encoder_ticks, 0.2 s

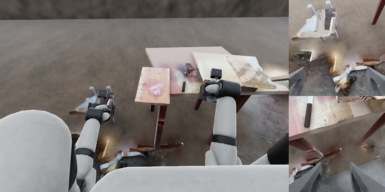R joints 9 -5 9 -127 -1 76 7, 556 -263 132, 65 -18 -74, -28 -96 0, 41. L joints 7 14 1 -97 1 41 -1, 582 275 -3, 72 11 -69, -1 -99 -17, 89. Torso joints 659. Base. Camera 65 58 629, 70 -2 -72, -2 -100 1
2148,1990,2148,608,2038,2912,2129,41,2122,2202,2056,944,2057,2514,2037,89,659,0,0,2048

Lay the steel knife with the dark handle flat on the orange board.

2148,1990,2148,608,2038,2912,2129,42,2122,2202,2056,944,2057,2514,2037,89,659,9,4,2048
